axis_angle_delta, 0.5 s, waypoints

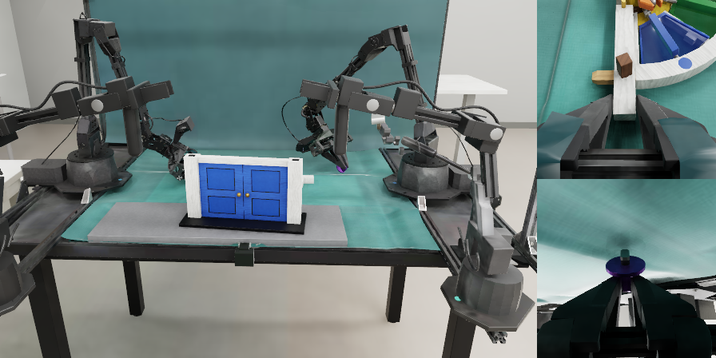R 110 -264 26, -47 -49 -73, 71 -70 2, 6. L 17 143 14, 3 -83 -56, -100 -3 -1, 19. Camera -1175 -92 477, 93 4 -36, 5 -100 0

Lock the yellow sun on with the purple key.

right position: 2.9 3.0 -0.3; rotation: -0.68 0.74 -0.02 7.1; gripper: 0.0
left position: 0.0 0.0 0.0; rotation: 0.69 -0.05 -0.72 0.1; gripper: 1.2
